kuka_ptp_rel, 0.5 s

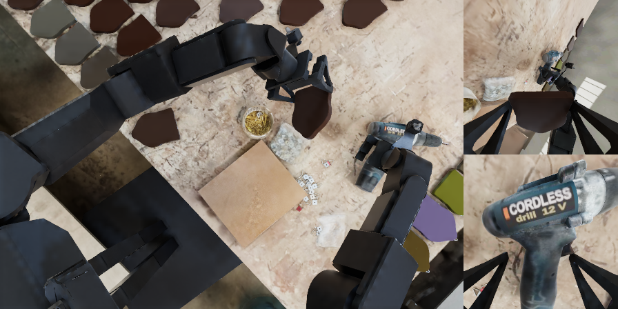R joints -66 11 76 -27 -68 11 58, 653 -147 22, 23 12 -97, 46 -89 0, 99. L joints 44 -18 -25 88 113 71 -39, 547 83 166, 37 -70 -61, 55 -35 75, 92. Camera 287 20 819, 6 8 -100, 82 -58 0

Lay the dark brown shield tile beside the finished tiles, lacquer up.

R: PTP_REL {A1 -0.80, A2 5.64, A3 -1.32, A4 -13.81, A5 -0.65, A6 -6.86, A7 5.78}
R: GRIP(99.7)
L: GRIP(76.3)
